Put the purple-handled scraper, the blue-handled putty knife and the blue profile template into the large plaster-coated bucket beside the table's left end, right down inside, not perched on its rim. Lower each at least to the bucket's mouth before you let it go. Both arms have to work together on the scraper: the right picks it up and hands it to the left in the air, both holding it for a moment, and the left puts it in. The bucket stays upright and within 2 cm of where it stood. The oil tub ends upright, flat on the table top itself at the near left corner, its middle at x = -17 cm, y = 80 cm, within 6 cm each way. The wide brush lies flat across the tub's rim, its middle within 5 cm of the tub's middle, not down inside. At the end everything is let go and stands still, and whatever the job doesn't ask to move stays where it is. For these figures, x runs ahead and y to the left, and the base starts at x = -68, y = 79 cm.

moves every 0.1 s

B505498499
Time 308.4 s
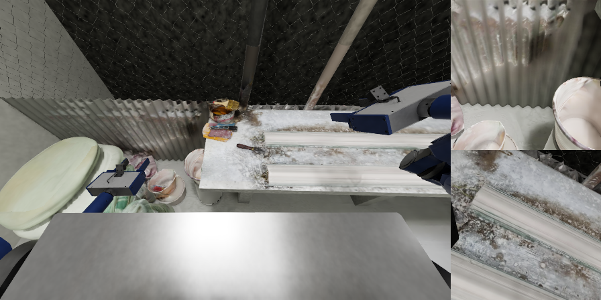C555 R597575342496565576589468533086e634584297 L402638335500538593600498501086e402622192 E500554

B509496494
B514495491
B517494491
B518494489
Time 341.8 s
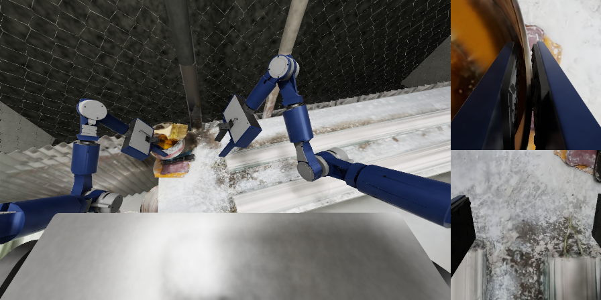C554 R493609330452587487475500597066e563590299 L429642345545589506515499401006e391615283 E500554

hold
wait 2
L502505493500503501495e501503496
L506520472500511503495e503512485
L510535445499521505495e506523470
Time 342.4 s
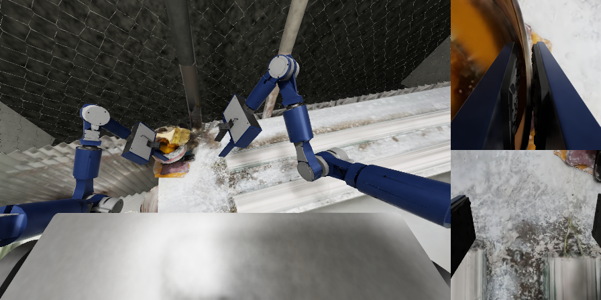C554 R493609330452587487475500597066e563590299 L431647337543590501503500400006e392618278 E500554

L513544422498529506495e509529458
L515542408498534503495e510530448
L514536400497536500495e511527442
L512525402497534498495e511521441
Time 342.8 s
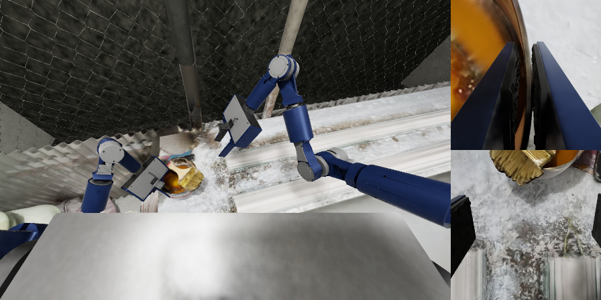C554 R493609330452587487475500597066e563590299 L436663297534591478452497412006e396630257 E500554

L510515413497528496495e510515445
L508507432498521495495e507509456
L504503459498512496495e504504473
L501501485499505498495e502501490
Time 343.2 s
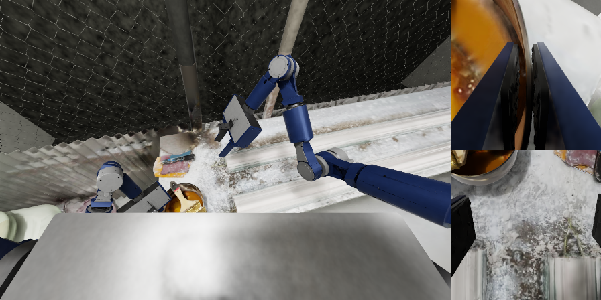C554 R493609330452587487475500597066e563590299 L439666273532588466430499429006e399633241 E500554

L501500498
hold
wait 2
L500502499
L500504499
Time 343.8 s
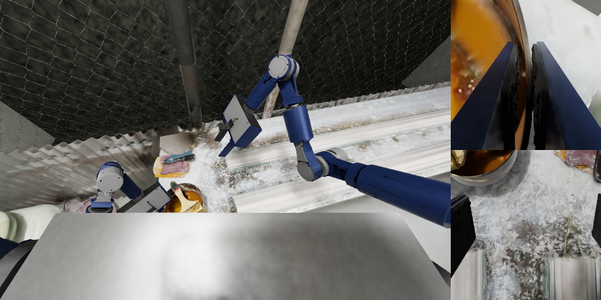C554 R493609330452587487475500597066e563590299 L439666273533589467430499429006e399633241 E500554

L500505500
L500506500
L500506500
L499505500
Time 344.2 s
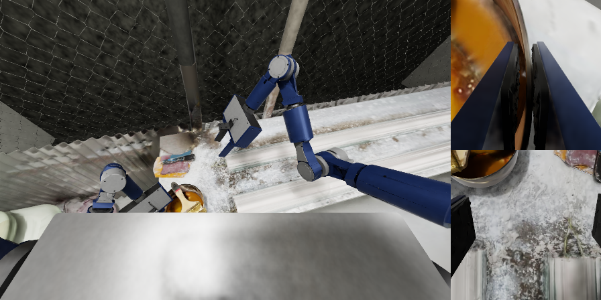C554 R493609330452587487475500597066e563590299 L439668274533589467430499429006e398633240 E500554

L500505500
L500504499
hold
hold
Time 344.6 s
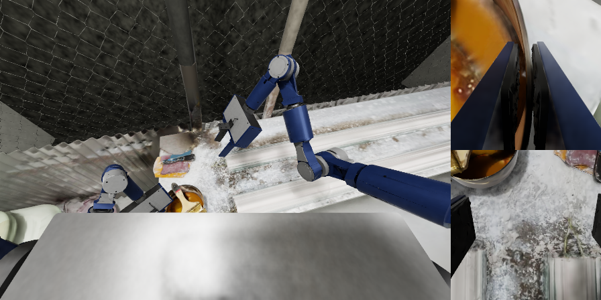C554 R493609330452587487475500597066e563590299 L439670273533588467430499429006e397633239 E500554

hold
hold
L500500500500500500540
L500500500500500500540
L500500500500499500522
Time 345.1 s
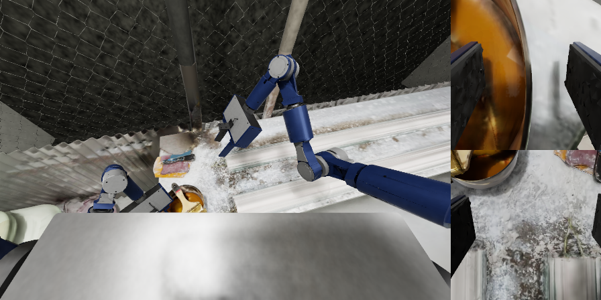C554 R493609330452587487475500597066e563590299 L439670273533588467429500429045e397633239 E500554

hold
hold
hold
L500481500
L500463500
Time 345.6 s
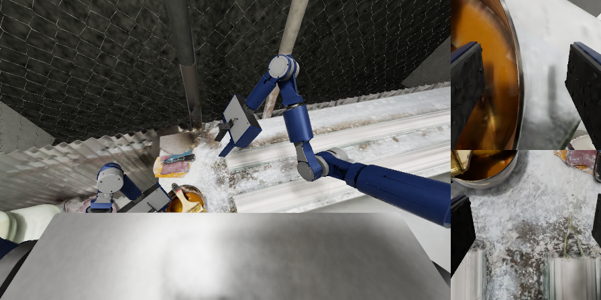C554 R493609330452587487475500597066e563590299 L439664273533588467430499429045e398633241 E500554

Re500499501 L500477501e500498517
L499477506500499500500
Re500499501 L498482505e494497518
Re499499501 L500495503e484497508
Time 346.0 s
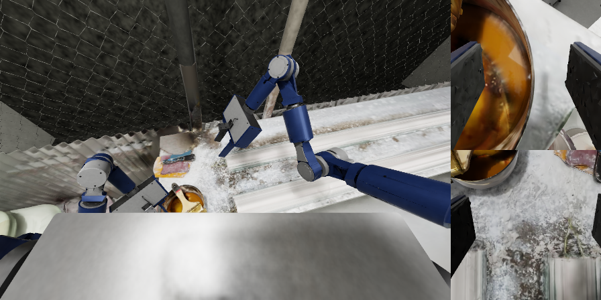C554 R493609330452587488475500597066e563590299 L439656275533588467431500428045e398632249 E500554

L497483505
Re500499501 L497483504e493495517
L494483516501496500500e484492522
L488477527500493500500
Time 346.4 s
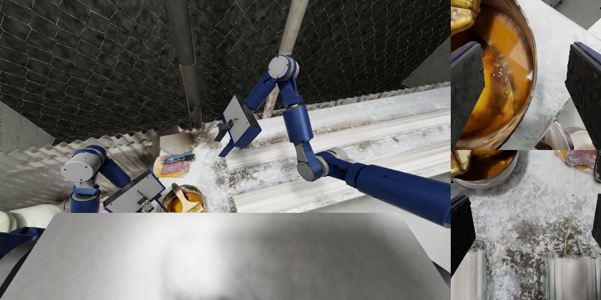C554 R493609330452587487475500597066e563590299 L437648279535588468434499425045e393629257 E500554

L486475533501492500500
L486476535501492500500e477481532
L492487519500496500500e477487518
L497496505
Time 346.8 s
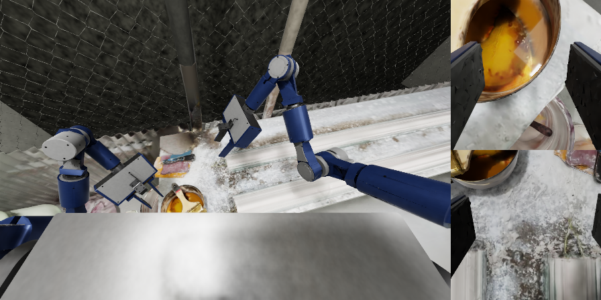C554 R493609330452587487475500597066e563590299 L433641290537589472440500420045e388624268 E500554

hold
hold
hold
L501501504500498500500e499500500
L505504516498491500500e499498503
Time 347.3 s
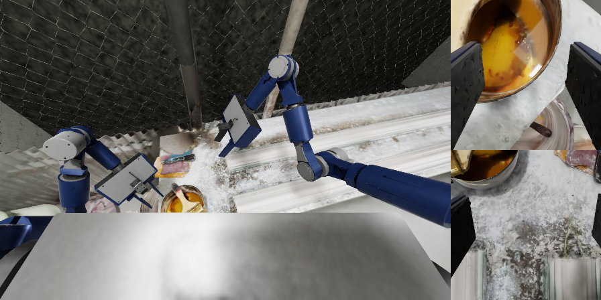C554 R493609330452587487475500597066e563590299 L433641291538588472443499418045e388624268 E500554

L509509532497483501500e499496507
L508514548497477502500e498494510
L504520560497473504500e498493513
L498526568498470505500e498491515
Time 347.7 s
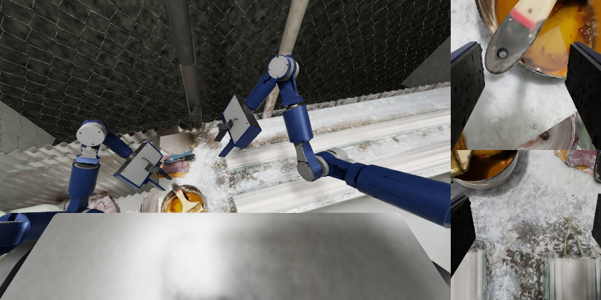C554 R493609330452587487475500597066e563590299 L436649314543589483477493403045e387621272 E500554

L489530573499469507500e498491515
L478533573500469508500e498490515
L470533568502472509500e497491513
L466529559503476510500e497491513
